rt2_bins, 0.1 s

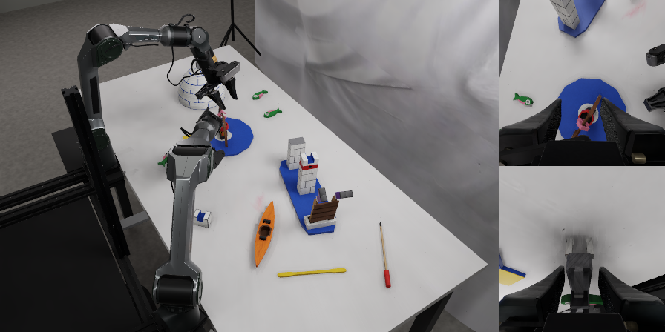R 214 177 37, -29 39 -87, -82 -57 2, 42. L 400 219 187, 27 -34 -90, -94 -28 -18, 49. Camera -127 -825 1009, 36 63 -69, 86 -50 0

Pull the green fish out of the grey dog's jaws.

0 128 128 128 128 128 128 142 128 128 128 128 128 128 128
